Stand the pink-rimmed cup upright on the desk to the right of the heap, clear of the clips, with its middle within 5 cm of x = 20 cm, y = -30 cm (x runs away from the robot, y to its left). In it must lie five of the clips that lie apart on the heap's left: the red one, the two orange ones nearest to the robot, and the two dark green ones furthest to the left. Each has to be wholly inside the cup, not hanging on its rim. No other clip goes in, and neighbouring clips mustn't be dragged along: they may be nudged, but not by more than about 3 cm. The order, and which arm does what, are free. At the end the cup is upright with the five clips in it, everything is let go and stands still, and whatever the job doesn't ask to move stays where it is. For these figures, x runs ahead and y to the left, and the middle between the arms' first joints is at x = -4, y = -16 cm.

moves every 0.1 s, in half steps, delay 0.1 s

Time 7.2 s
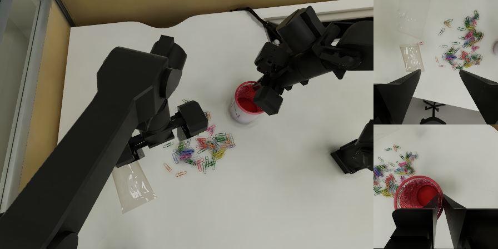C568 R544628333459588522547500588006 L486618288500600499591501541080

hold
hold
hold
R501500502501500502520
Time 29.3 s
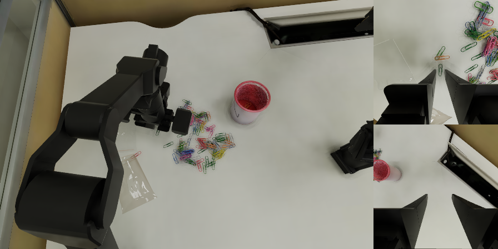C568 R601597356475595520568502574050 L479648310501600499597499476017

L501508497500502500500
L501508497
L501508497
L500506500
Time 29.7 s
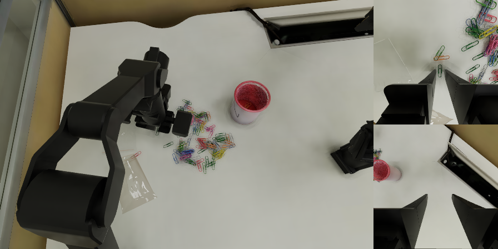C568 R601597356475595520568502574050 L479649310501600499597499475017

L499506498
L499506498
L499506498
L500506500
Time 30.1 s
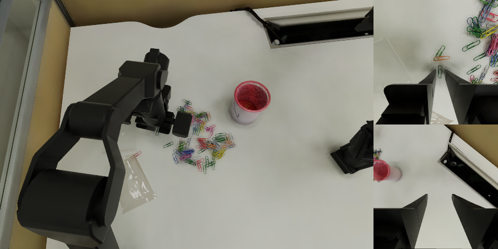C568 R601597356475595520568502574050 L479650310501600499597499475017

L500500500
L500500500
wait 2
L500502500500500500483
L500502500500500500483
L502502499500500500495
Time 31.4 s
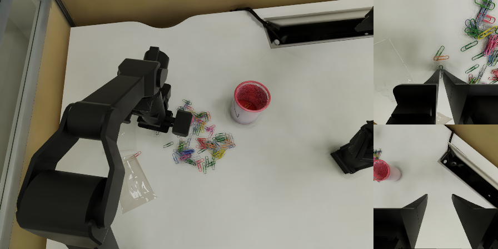C568 R601597356475595520568502574050 L479648310501600499597499475005

L499468498
L499490498
hold
hold
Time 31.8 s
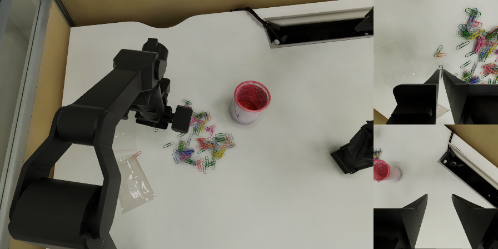C568 R601597356475595520568502574050 L479643310501600499597499475005

L511492502502502499495
L524484507504504499495
L556466514509508497495
L578450521514512493495
L598438525518514491495
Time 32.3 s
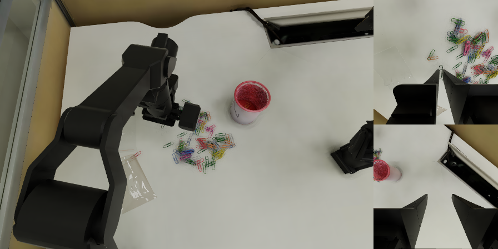C568 R601597356475595520568502574050 L486639312503600503596498471005

L605434526518514490495
L607430528518516490495
L609432527518516490495
L612448528516514492495
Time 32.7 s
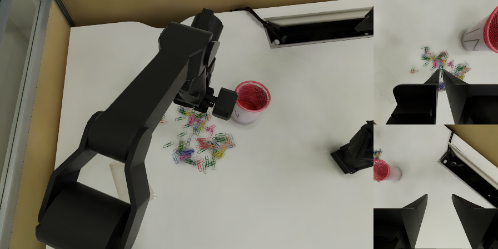C568 R601597356475595520568502574050 L507626318510598515592496461005

L618464528514512493495
L621482529514512493495
L623490530514510493495
L598522525506508498495
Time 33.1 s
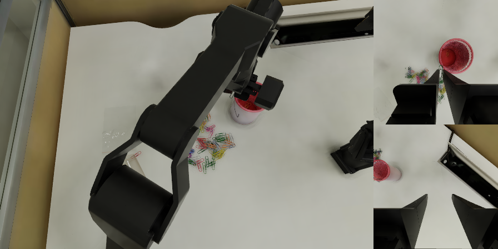C568 R601597356475595520568502574050 L531620324517596524588496452005

L573550521497506503495
L536584513488502508495
L513600506483500512495
L501580502487500511495
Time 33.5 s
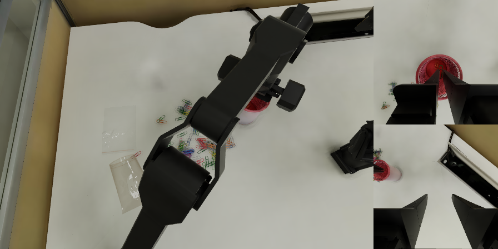C568 R601597356475595520568502574050 L544632327516597520586497449005

L499548503492500507495
L501518502
L501504502
hold
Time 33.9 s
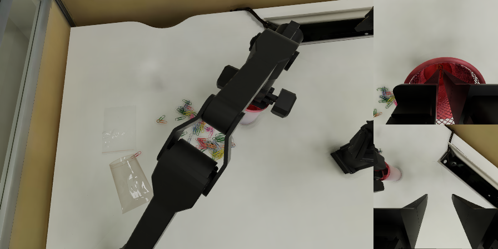C568 R601597356475595520568502574050 L543641327511598515586498449005

hold
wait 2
L502500499500500500514
L498500501500500500508
L500486500503500497507
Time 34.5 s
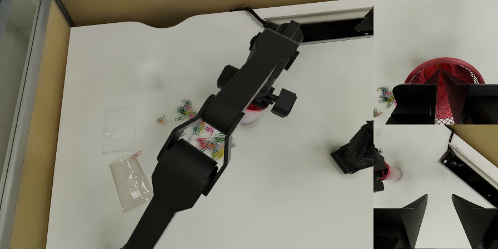C568 R601597356475595520568502574050 L543640327511598515586498449006

L498472501505500496495
L499436498510500492505
L499406498515500488500
L476408485514506491505
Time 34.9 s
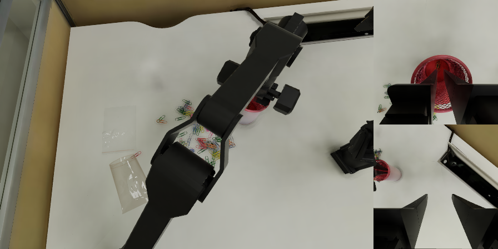C568 R601597356475595520568502574050 L543632327515597520586497449013

L453426474509512497505
L418468459498522507500
L395496450490530514500
L390530446485534518500
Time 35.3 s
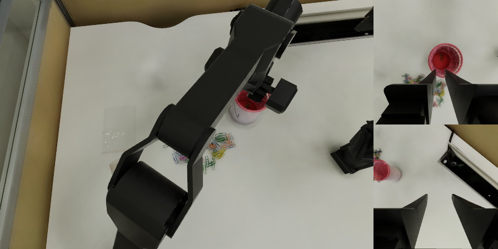C568 R601597356475595520568502574050 L532619321518596522580499440017

L393548449485534518500
L397562449487536517500
L400566451487538517500
L400568453485536518500
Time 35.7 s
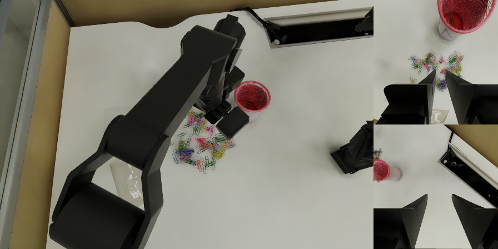C568 R601597356475595520568502574050 L510629310510599508563500422017

L400566451485534518500
L411568457489526512500
L421570464494518508500
L450552478498508505500
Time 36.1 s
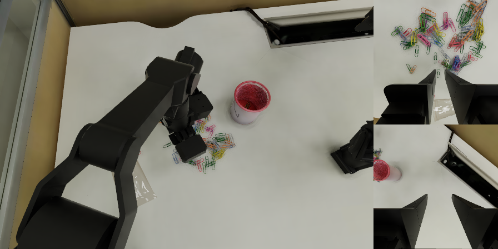C568 R601597356475595520568502574050 L491642301502600498545497411017

L469534485
L490516495
L496506499
hold
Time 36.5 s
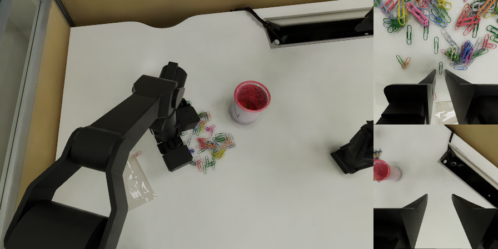C568 R601597356475595520568502574050 L485648299500600497544498410017

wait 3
L499504498
L499508498499502498500
L501510497
L501510497500504500500
L501508497
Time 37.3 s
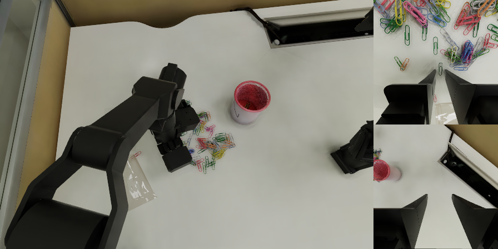C568 R601597356475595520568502574050 L485649298501600497543497410017

L499506498
L498506501
L500506500
L499506498
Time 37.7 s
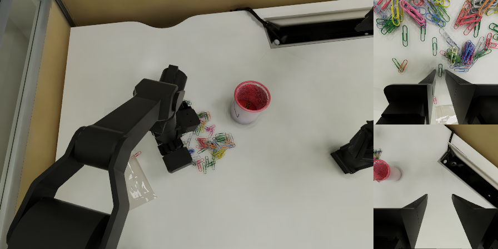C568 R601597356475595520568502574050 L485650298501600497542497409017

L500500500
hold
hold
hold
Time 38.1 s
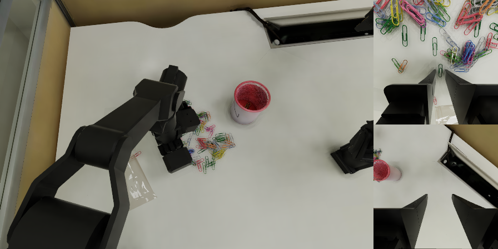C568 R601597356475595520568502574050 L485650298501600497542497409017

L502502499500500500483
L498500501500500500483
L500500500500500500495
L499500498500500500495
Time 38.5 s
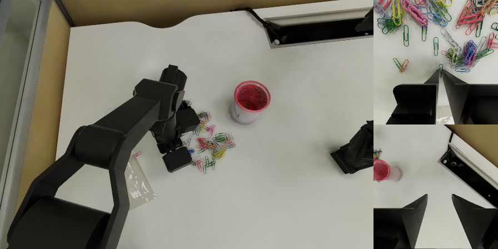C568 R601597356475595520568502574050 L485650299500600498542498409005

L500500500500500500495
L499490498
L499480498
L501464502
L501454502
L501468504
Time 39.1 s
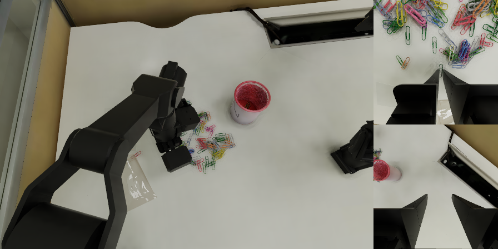C568 R601597356475595520568502574050 L485647298500600497542497409005

L501488502
hold
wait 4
L511492507503498497495
L524484513505496496495
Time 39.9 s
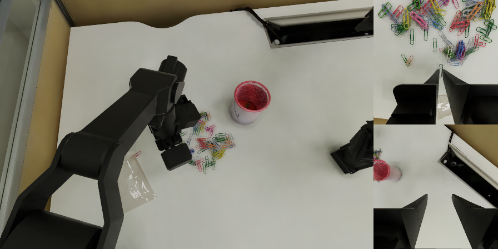C568 R601597356475595520568502574050 L485643298500600497542497409005

L549464523508490493495
L569450533511484490495
L586438539514482485495
L593434541514480485495
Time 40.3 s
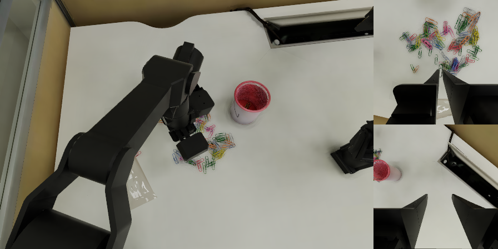C568 R601597356475595520568502574050 L494637303505600503547501412005

L596430544514480485495
L596432544516480484495
L601450547514482485495
L605468550512484487495
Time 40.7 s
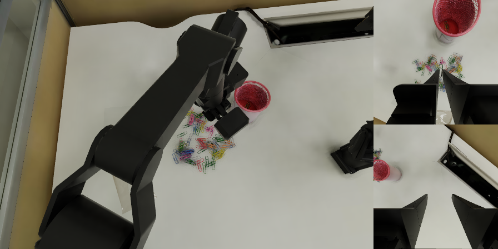C568 R601597356475595520568502574050 L516622314515598516560504420005

L610484552509484488495
L612492552509486490495
L588524543503490497495
L562554531496492501495
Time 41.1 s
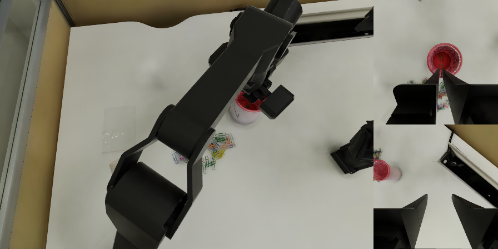C568 R601597356475595520568502574050 L538620324520595525568504427005

L528586518488496508495
L512598509483498512495
L501576504487500511495
L501548502492500507495
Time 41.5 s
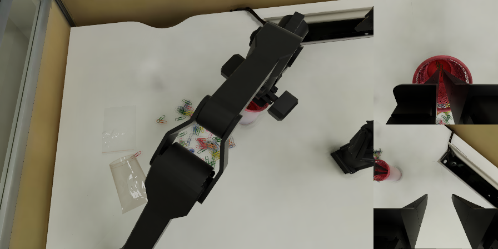C568 R601597356475595520568502574050 L544634327515597518570503429005

L501518502
L498508501
hold
hold
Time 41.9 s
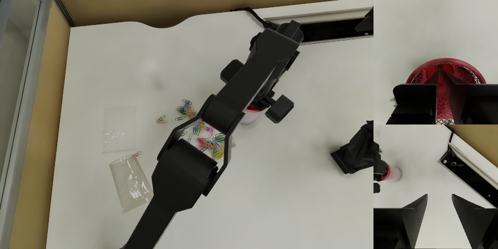C568 R601597356475595520568502574050 L543640327512598515570502429005

hold
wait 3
L500498500500500500514
L500500500500500500508
L500488500501500497507
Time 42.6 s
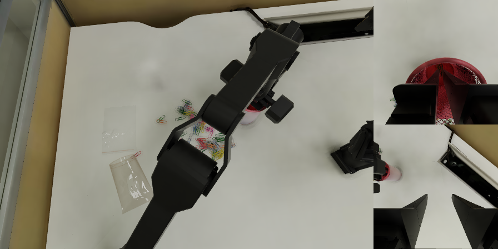C568 R601597356475595520568502574050 L543640327512598515570502429012

L500476500505500496495
L499444498510500492505
L499418498514500491500
L481408490514500491500
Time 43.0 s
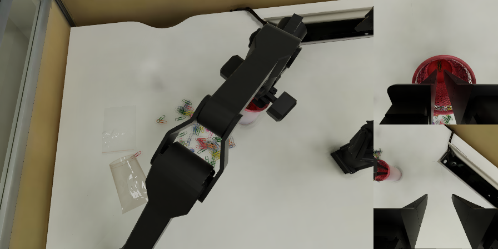C568 R601597356475595520568502574050 L543633327515597519570503429013

L462412482510502492500
L420452465499506503500
L390488452489508510500
L376520444485508512500
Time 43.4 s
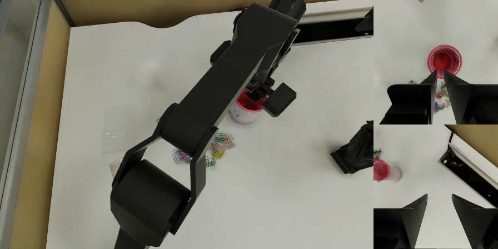C568 R601597356475595520568502574050 L536619324519595524569505428013

L379528445487508511500
L381534447487508511500
L380534449488508508500
L380536449488508508500
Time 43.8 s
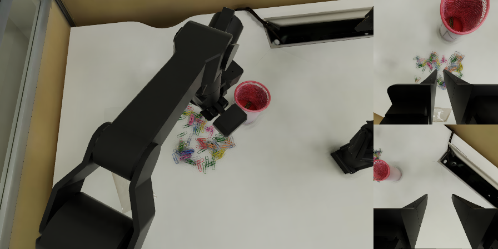C568 R601597356475595520568502574050 L508624311511599512564502423013

L380536449489508510500
L380536449489506510500
L382536449489506510500
L383538450489506510500
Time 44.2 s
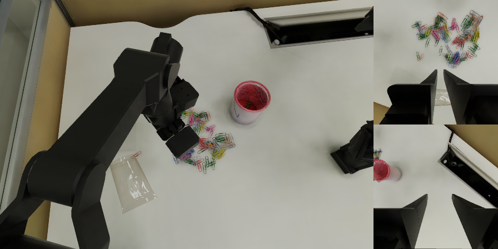C568 R601597356475595520568502574050 L487630302507600505560500420013

L387540451490508508500
L430558470493504505500
L470574487
L497564497
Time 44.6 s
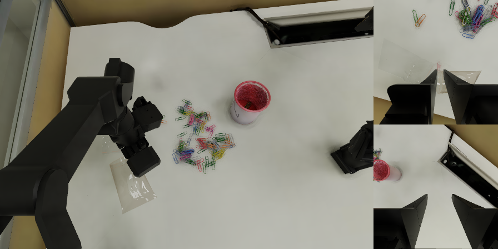C568 R601597356475595520568502574050 L466638293502600498556497417013

L499542496
L500518500
L500506500
hold
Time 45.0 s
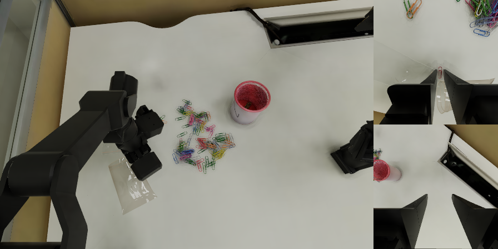C568 R601597356475595520568502574050 L466648293502600498557497418013

hold
L500504500
L499508498500502500500
L499510498
L499510498
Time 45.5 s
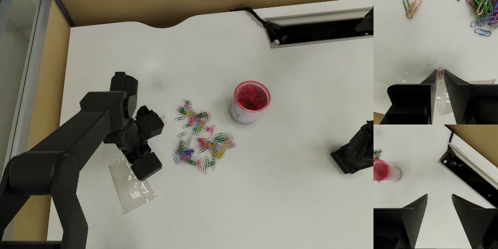C568 R601597356475595520568502574050 L466649293502600498556498417013

L499508498
L499506496
L499506498
L500500500
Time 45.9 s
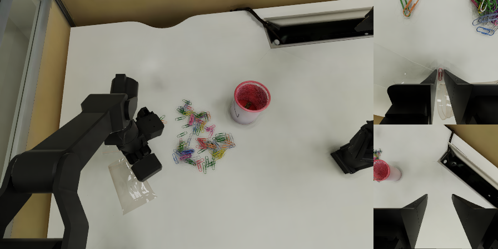C568 R601597356475595520568502574050 L465650293502600498556498417013

L500500500
hold
hold
L500502500500500500487
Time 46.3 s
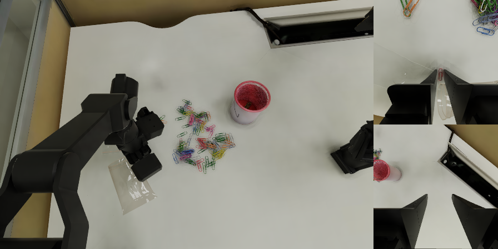C568 R601597356475595520568502574050 L465650293502600498556498417013

L499502498500500500487
hold
L501502497
hold
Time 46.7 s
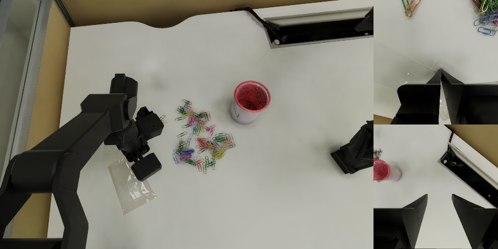C568 R601597356475595520568502574050 L465650293501600499556498417000

hold
L501492497
L499480498
L501462502
L499452504
L501468504
L501488502
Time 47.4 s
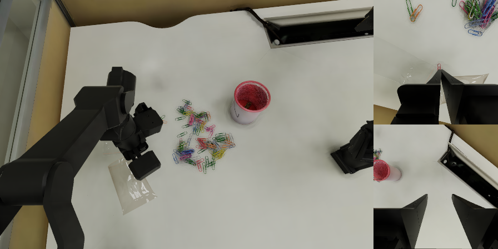C568 R601597356475595520568502574050 L465644292501600498556497417000

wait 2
L501502502
L501506502
L503508503
L503508503
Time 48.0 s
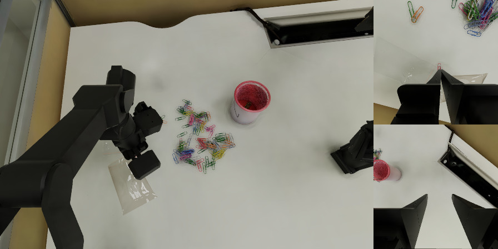C568 R601597356475595520568502574050 L465643293501600498556498417000

L503508501
L503508501
L503508501
L503506503
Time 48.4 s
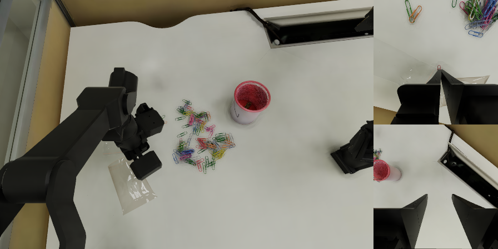C568 R601597356475595520568502574050 L466645293501600498556498417000

L501504502
L501506502
L501506502
L501508502
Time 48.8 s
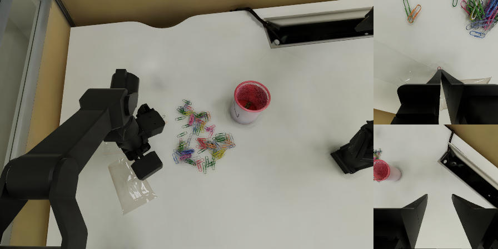C568 R601597356475595520568502574050 L466646293501600498556498417000

L501506502
L500508500
L501508502
L499508503
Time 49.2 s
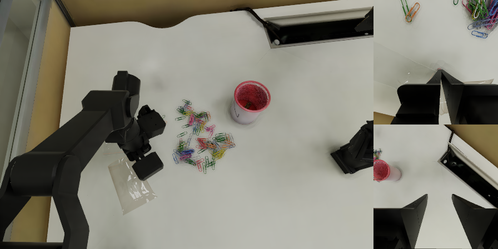C568 R601597356475595520568502574050 L467648293501600498556498417000

L501506502
L500506500
L500504500
L500504500
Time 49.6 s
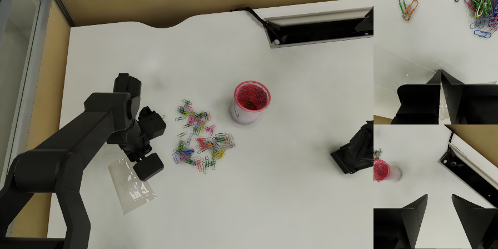C568 R601597356475595520568502574050 L467649293501600498556498417000

L499504503
L500504500
L500500500
hold
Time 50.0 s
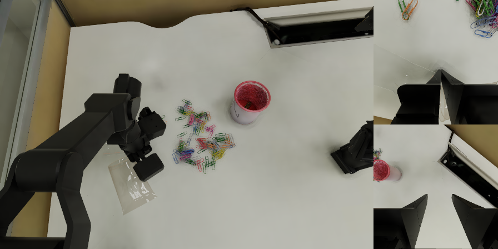C568 R601597356475595520568502574050 L467650293501600498556498417000

L500498500
L499498498
hold
L500498500
L503498501
L506500504
L506500506
L508500506
L508500506
L508500504
